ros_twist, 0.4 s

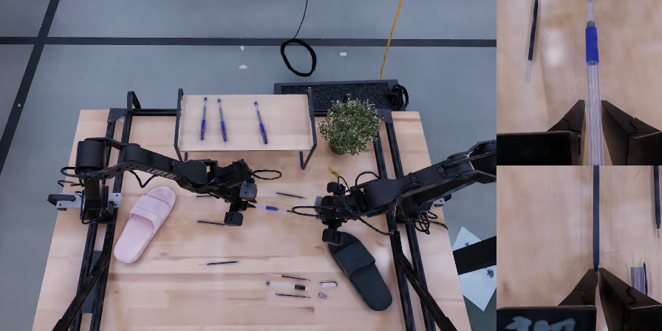R -18 -202 44, 8 41 -91, 98 -18 1, 1. L 19 -2 48, -11 -62 -77, -98 18 -1, 9. Camera -300 20 1051, 41 -1 -91, 0 -100 1

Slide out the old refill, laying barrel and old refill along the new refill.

right_twist: {linear: {x: -0.020, y: -0.005, z: 0.002}, angular: {x: 0.00, y: 0.00, z: 0.00}}
right_gripper: {position: 0.000}
left_twist: {linear: {x: 0.021, y: 0.004, z: 0.003}, angular: {x: 0.00, y: 0.00, z: 0.00}}
left_gripper: {position: 0.000}
